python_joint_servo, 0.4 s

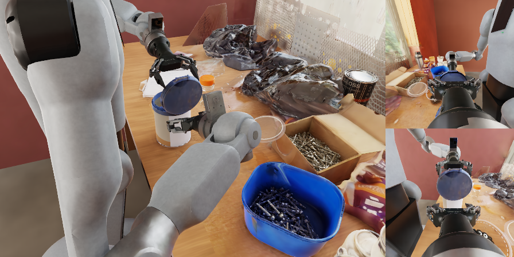R joints -68 54 3 116 8 -17 -66, 253 41 149, -9 90 -42, 99 10 0, 102. L joints 99 -17 -30 -126 -47 -4 44, 258 51 256, 9 -96 -26, -100 -9 0, 102. Camera 27 -646 653, 28 75 -60, 94 -35 0
right.servo_j([-1.183, 0.942, 0.060, 2.023, 0.136, -0.290, -1.159])
right.gripper.move(0.102)
left.servo_j([1.727, -0.294, -0.532, -2.205, -0.819, -0.068, 0.773])
left.gripper.move(0.102)

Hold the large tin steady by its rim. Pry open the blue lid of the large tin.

right.servo_j([-1.190, 0.789, 0.209, 2.089, 0.288, -0.312, -1.228])
right.gripper.move(0.099)
left.servo_j([1.678, -0.262, -0.543, -2.267, -0.854, 0.041, 0.739])
